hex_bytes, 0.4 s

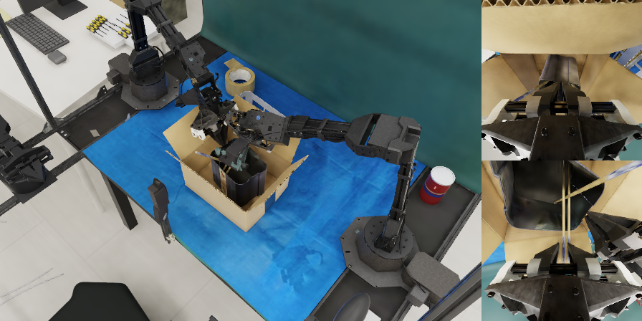R 26 902 792, -2 85 53, -84 -30 45, 14. L -57 931 793, 21 94 -25, 65 5 75, 0. Camera 1074, 0 79 61, 100 0 0

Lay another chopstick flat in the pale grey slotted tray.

80D7E885C800800800BA08007FE805800800800FFF
